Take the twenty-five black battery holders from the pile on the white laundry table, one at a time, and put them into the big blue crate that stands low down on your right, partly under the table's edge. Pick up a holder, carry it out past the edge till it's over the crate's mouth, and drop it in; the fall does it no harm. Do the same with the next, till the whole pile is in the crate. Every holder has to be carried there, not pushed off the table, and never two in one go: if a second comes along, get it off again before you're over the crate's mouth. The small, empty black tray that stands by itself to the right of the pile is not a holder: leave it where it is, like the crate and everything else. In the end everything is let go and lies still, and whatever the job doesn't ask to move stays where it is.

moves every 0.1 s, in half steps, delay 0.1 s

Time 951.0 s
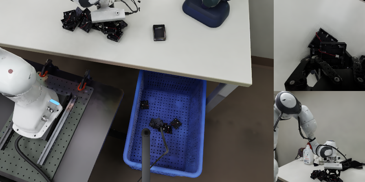C567 R468696415499600500401499486058e416550348

R503392500
R504428498
R505462497
R505490497
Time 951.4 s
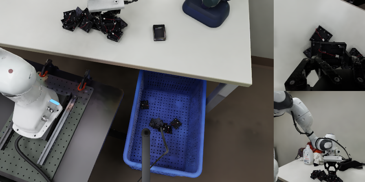C567 R468681416498600502401499485058e411546339

R507504498
R507506498
R507506498
R507506498
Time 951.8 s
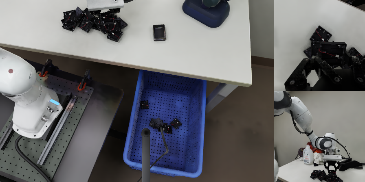C567 R468680415499600501401499486058e411546338

R507504501
R506504502
R505504504
R505502504
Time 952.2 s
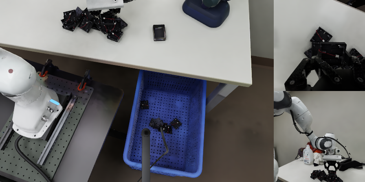C567 R468681415500600500401500486058e411546338

R503500505
R503498505
R503498505
hold
